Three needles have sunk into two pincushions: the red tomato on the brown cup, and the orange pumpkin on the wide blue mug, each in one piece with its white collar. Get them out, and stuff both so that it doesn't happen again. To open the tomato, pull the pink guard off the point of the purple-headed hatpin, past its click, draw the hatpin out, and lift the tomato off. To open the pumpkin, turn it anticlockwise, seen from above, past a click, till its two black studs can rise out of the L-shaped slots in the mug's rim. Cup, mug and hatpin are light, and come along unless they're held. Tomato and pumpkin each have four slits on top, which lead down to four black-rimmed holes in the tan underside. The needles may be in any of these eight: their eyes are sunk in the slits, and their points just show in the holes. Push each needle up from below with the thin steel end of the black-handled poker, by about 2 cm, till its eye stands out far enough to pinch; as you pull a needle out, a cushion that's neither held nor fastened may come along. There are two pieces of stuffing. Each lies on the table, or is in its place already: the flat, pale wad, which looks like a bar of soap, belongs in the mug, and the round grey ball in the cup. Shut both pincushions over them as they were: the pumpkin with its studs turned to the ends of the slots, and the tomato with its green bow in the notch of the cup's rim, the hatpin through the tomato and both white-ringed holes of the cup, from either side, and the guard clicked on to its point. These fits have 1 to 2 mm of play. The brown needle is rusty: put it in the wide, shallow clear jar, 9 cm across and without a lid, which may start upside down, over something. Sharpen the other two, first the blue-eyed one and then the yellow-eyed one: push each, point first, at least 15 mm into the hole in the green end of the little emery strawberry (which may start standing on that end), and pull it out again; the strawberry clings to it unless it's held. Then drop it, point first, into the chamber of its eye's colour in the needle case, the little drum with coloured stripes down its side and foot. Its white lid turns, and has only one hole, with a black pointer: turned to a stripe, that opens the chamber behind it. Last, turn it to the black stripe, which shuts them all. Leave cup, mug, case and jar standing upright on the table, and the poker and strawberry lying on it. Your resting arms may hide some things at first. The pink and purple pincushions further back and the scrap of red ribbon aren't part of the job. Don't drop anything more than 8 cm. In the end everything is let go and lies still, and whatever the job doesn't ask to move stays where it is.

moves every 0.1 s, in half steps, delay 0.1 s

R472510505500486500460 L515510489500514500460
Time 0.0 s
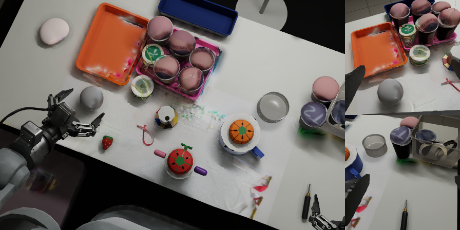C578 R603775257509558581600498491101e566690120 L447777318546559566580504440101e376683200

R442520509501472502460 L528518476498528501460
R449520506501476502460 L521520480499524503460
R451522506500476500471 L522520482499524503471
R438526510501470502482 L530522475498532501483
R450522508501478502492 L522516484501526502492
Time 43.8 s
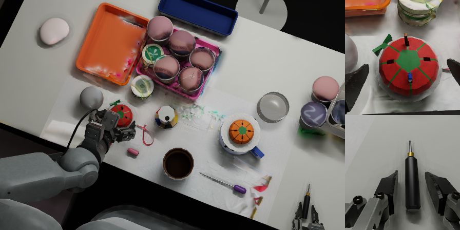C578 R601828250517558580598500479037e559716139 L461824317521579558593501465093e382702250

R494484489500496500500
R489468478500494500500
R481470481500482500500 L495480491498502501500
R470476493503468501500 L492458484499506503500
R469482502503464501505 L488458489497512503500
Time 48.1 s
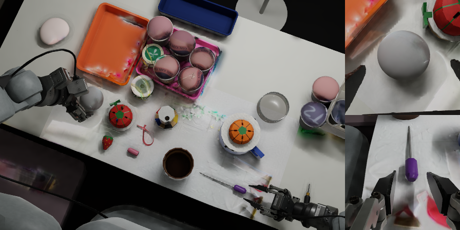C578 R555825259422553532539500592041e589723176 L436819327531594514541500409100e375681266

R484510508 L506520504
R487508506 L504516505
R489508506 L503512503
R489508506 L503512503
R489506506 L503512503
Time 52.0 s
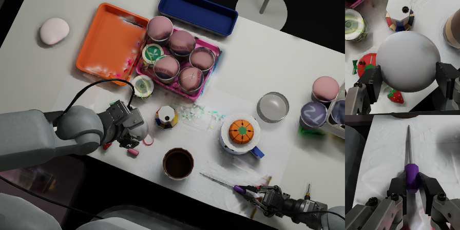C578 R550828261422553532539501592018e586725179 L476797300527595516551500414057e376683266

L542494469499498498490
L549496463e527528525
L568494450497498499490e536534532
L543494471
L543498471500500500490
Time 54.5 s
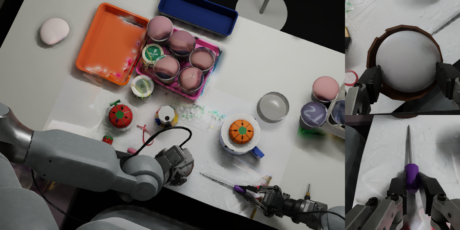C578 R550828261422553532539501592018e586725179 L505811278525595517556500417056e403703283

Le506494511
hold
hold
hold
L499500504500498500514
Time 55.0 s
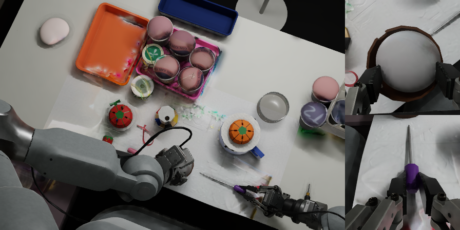C578 R550828261422553532539501592018e586725179 L505811278525595517556500417056e404702284

L496500506500498500514
L497500505500500500512
L499500504e501494508
hold
hold
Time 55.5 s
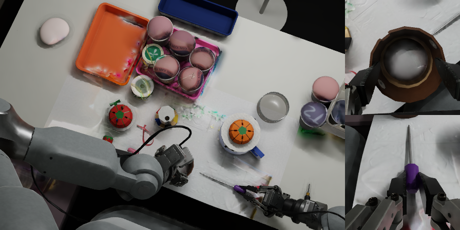C578 R550828261422553532539501592018e586725179 L505811278525595517556500417069e404702285

hold
hold
R500494500 L496480499
R500488500 L493458498
R502484499 L481448506503494497500
R502484499 L471450514506488494500
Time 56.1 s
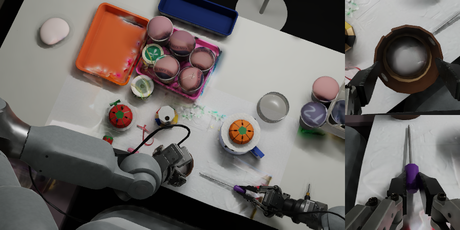C578 R550827261422553532538501592018e587725178 L503806279525595517557500418069e401699285

R502486499503500501490 L451474523508484493526
R501486502 L444494527509480491526e451466480
R503488501 L439504527508480493518
R503488501 L438510523507482496500
R502490499 L440512528508480493500
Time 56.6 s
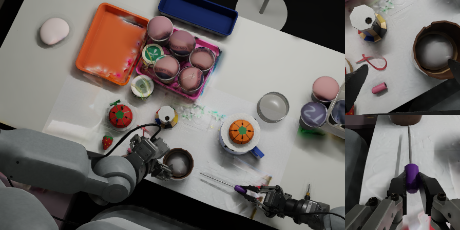C578 R550824261421553533538500592018e588724176 L492802286528592529568502427095e391692282

R500490500 L438516529507480496500
R500488500 L435520528507480496500
R503488501 L439520533508480493500e470488468
R503488501 L439520531509482495500e475490468
R499462498502500506490 L440520535509480495500
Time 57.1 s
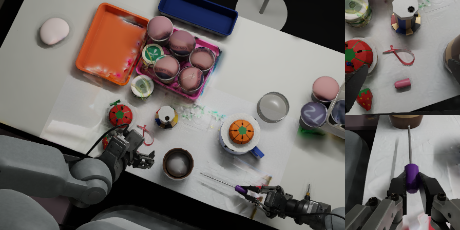C578 R550822261421553533538500592018e589723174 L476805295527587542581502442095e383687275

R499438496503500508490 L444522533508480493500
R501436496504498505490 L447520532509482495500
R497454499 L460516520506488498500
R491478503 L472514518504490499500
R487492504e510494499 L477516520503490497500
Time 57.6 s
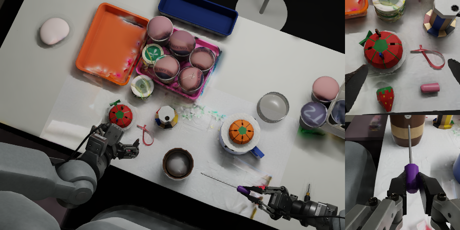C578 R550810260419549533538500593018e591720169 L465810302524582551589502455095e380686272

R489496504e509494501 L481516519503492497500
R490498501 L482512515503494497500
R491498505501500502490 L487510511503494497500
R492498503 L489508510502494499500
R492498503 L492508507502496499500
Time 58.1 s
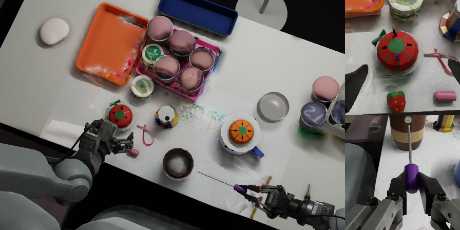C578 R547810261419548533538500593018e592719168 L460813307523580555592500461095e380687271

R492498503 L492506509504496499500
R492498503 L490508508502496499500
R492498503 L492506507501496497500
R496500501 L497502505e496504489
hold
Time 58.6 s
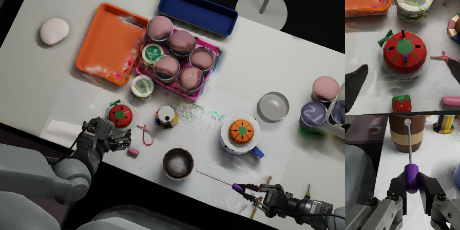C578 R546809261419548533538500593018e592719168 L458814309522579558593500464095e381688270

hold
hold
hold
L506516511
L509528520
L505524522
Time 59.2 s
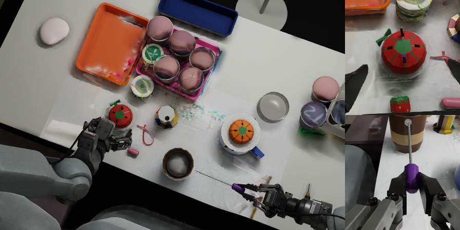C578 R546809261419548533538500593018e592719168 L459817309522579557593499464095e381690269

L503518522
L504518518
L504516518
L503512514
L503510514
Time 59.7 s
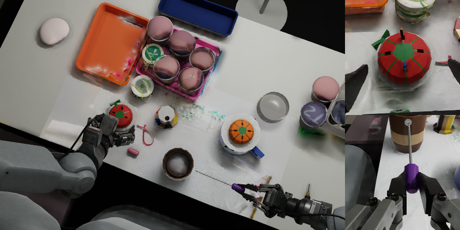C578 R546809261419548533538500593018e592719168 L460821313522579557593500464095e384693270

L502510512
L502510512
L502510512
L503504509
L500500506501500502460
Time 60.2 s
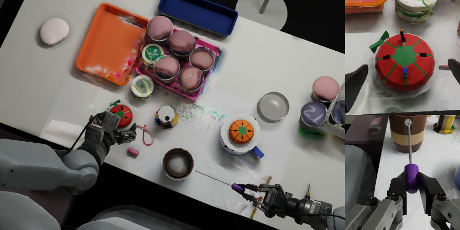C578 R546809261419548533538500593018e592719168 L461824315522579557593500464095e386695270

L499500504500500500460
L501498504500500500460
L501498502500500500460
L499498503500498500460
L499498503500498500460
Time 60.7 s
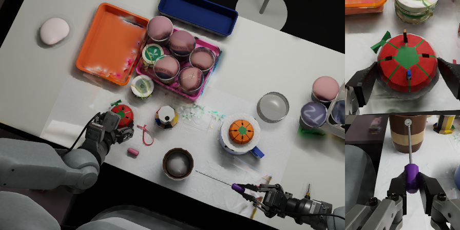C578 R546809261419548533538500593018e592719168 L461824316522579557593500464072e386695271

hold
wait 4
L504468501500506500490
L508438497500512500490
L525412481502524499490
L544404462500536500490
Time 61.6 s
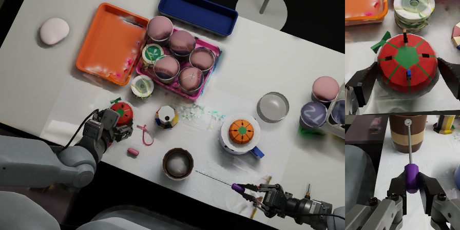C578 R546809261419548533538500593018e592719168 L462816315525579556591501459072e383690271

L565416442497540499490
L577428434499538498490
L573452436499532498490e491490491
L561470444497526499490e494502489
L553478451497522499490
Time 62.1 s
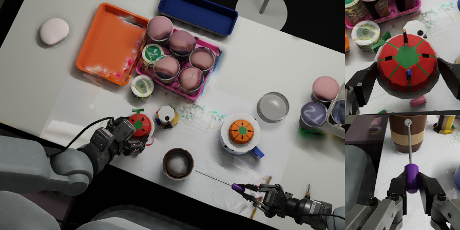C578 R546809261419548533538500593018e592719168 L477799303540579546575501434072e377680271

L539484466499516498490
L541488463499518498490
L548492455500522500490
L558490447497524499490
L542492461497516499490
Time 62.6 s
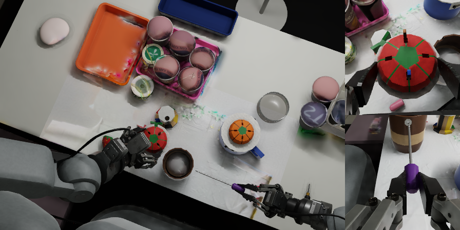C578 R546809261419548533538500593018e592719168 L489795292549579537560501420072e379682272

L539498466500516500490
L542504461500520500490
L542504461499518498490
L528506472500514500490e509522495
L525506475498512501490e508520493
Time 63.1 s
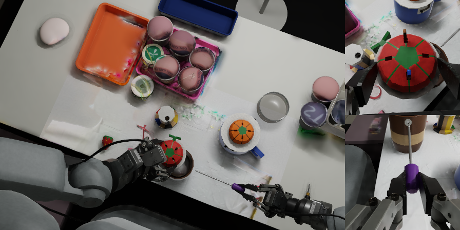C578 R546809261419548533538500593018e592719168 L500795283554579529547500412072e382687273

L514504485
L509508491500504500490
L509514489500506500490
L508514487
L505514490501504502490
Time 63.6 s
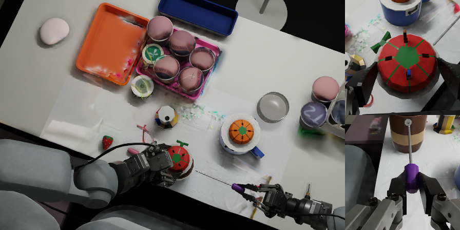C578 R546809261419548533538500593018e592719168 L504796280556579526542500409072e384690273

L507514489501504502490
L507514489498504501490
L505512490500504500490
L503508495
L501504496
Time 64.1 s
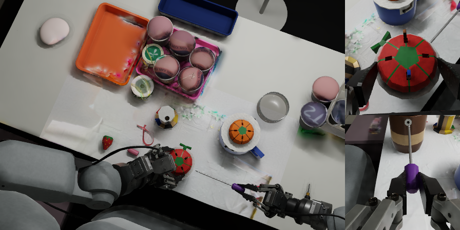C578 R546809261419548533538500593018e592719168 L506799278556579524539500408072e385692273

L499502496
L499502496
L499502496
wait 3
L496502501
L493504504
L492508503
L496510501
L497510499
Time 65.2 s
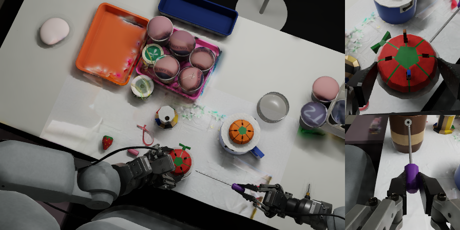C578 R546809261419548533538500593018e592719168 L505800278556579524539500408072e385692273

L499508498
L500514500
L502516499
L500516500
L499516498
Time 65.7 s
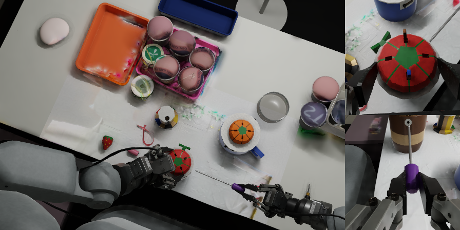C578 R546809261419548533538500593018e592719168 L505803279556579524539500408072e386694273

L499516498
L499516498
L500510500
L499506498
L497506499
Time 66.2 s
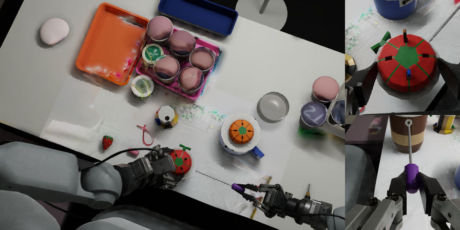C578 R546809261419548533538500593018e592719168 L505805279557579524539500408072e387695273

L496506499
L496506499
L495506497
L495506497
L496506499
L496506499
L495506497
L495506497
L496506499
L496506499
L495506497
R496500501 L495506497
R493500504 L496506499
R493500504 L496506499
R492498503 L495506497
R494498502 L495506497
R494500502 L496506499
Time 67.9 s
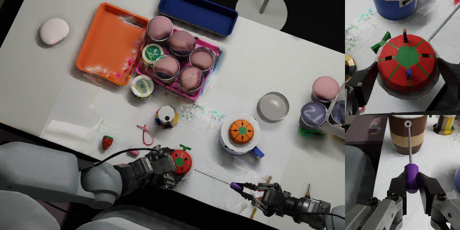C578 R545809262419548533538500593018e591720169 L506805279557579524539500408072e387695273

R494502500 L496506499
R494500502 L495506497
R491500503 L495506497
R487500504 L496506499
R491500503 L496506499
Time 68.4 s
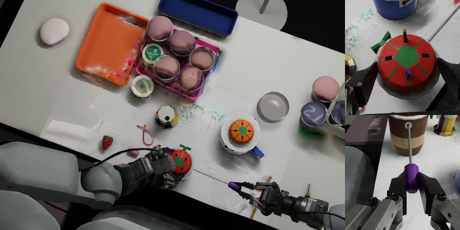C578 R543809263419548533538500593018e591720169 L506805279557579524539500408072e387695273

L495506497
L495506497
L496506499
L496506499
L495506497
L495506497
L496506499
L496506499
L495506497
L495506497
L496506499
L496506499
R478500509 L495506497
R456500519 L495506497
R441496524 L495506497
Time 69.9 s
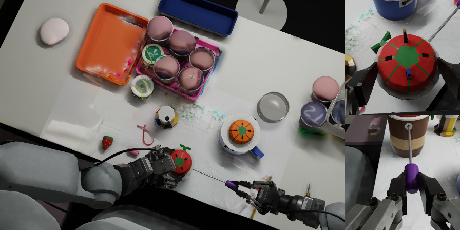C578 R541810264419549533538500593018e590721169 L505805279557578524539500408072e387695273

R434494524 L497506497
R442496523 L497506497
R446496522 L497506497
R465496516 L495506497
R474496511 L495506497
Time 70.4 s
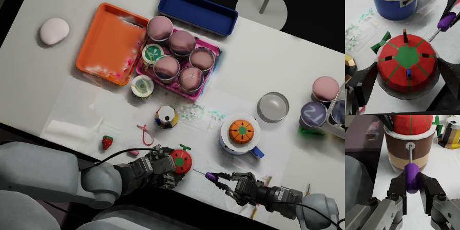C578 R527810269419548533538500593018e584724171 L506805279557578525539500408072e387695273

R476498510 L495506497
R470498512 L495506497
R474498511 L495506497
R478498509 L495506497
R484498508 L495506497
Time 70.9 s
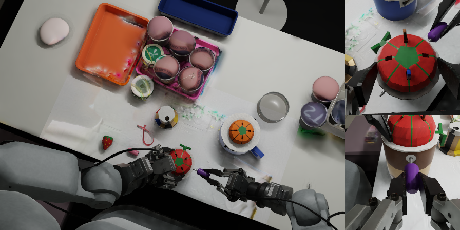C578 R521809272419548533538500593018e582726172 L506805279557578525539500408072e387695273

R485498507 L495506497
R485498507 L495506497
R485498507 L495506497
R489498506 L495506497
R496498501 L495506497
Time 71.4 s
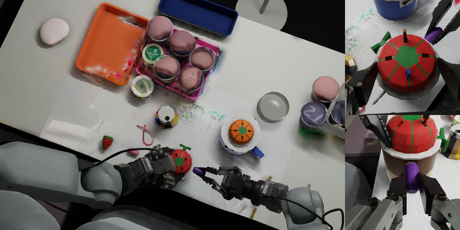C578 R518809273419548533538500593018e581726172 L506805279557578525539500408072e387695273

R500498500 L495506497
L495506497
L495506497
L495506497
L495506497
L495506497
L495506497
L495506497
L495506497
L495506497
L495506497
L495506497
L495506497
L495506497
L499502498
L502498499
L502498499498500501522
L502498499498500501522
L503498501498500501520
L503496503500500500506
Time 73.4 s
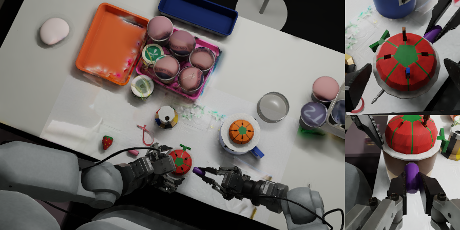C578 R518809273419548533538500593018e581726172 L505806278556579523539500408090e387695273

L504496505
L504496505
L504496505
L491476503501502497500
L478454499501506497500
L456456502501518496500
L442466504499528492500
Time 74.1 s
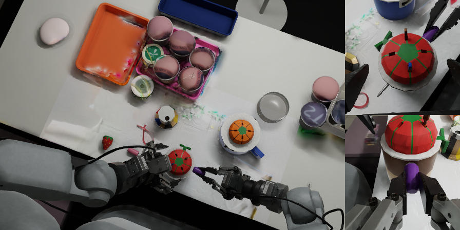C578 R518809273419548533538500593018e581726172 L502801278558578521535499406093e384690273

L446484516501518496500
L446504522501518497460
L443514519502526493460
L438522529503520497460
L440528528501520497478
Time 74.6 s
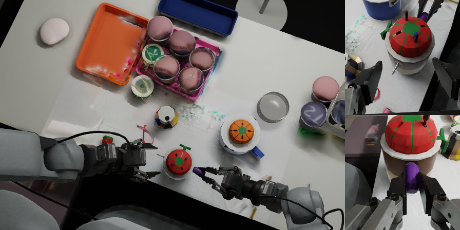C578 R518809273419548533538500593018e581726172 L490799280567574507513497401058e377677273

L442530528500524494490
L441532532503518497500e498502494
L443536532503520497500e503512497
L444538527500524494500
L447538532501520497500
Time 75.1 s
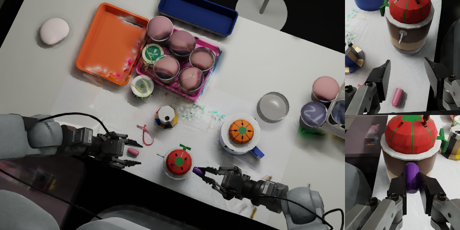C578 R518809273419548533538500593018e581726172 L479804283571570494494497400042e377676273

L450540533503520497500
L459538528503522495500
L455540530501518497500
L470524523502510499500
L478524516502508499500
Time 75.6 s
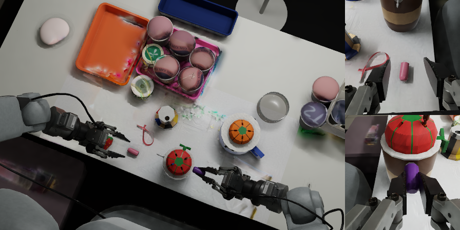C578 R518809273419548533538500593018e581726172 L467814289572567479474498404042e382684276

L484522509501512496500e516532499
L487524511499510498500e518534496
L485520513502506499500
L490516508501506497500
L489514506499506498500
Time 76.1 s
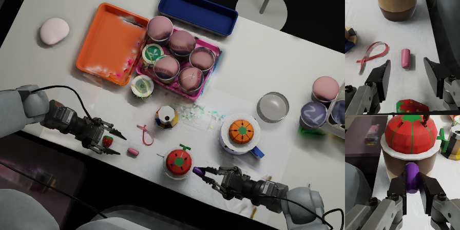C578 R518809273419548533538500593018e581726172 L464819291571565473465499406042e386690277

L492512507
L493512511502504499500
L494510506501506497500
L496506506e506516492
L496502506e499508490
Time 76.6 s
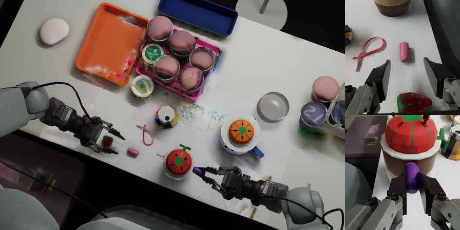C578 R518809273419548533538500593018e581726172 L462822291571564470461500408042e390694277

L499500504
hold
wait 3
L513512494
L523522488500502500500
L525520487
